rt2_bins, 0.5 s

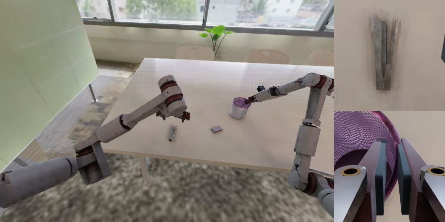R 759 -458 92, 63 13 -76, 20 -98 0, 8. L 600 -35 110, 49 -10 -87, -20 -98 0, 77. Base. Head 0 40. Camera 111 1 569, 77 -1 -64, -1 -100 0

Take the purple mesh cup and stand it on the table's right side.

0 128 128 128 128 128 128 101 129 129 113 128 128 127 101 128 128 128 128 128
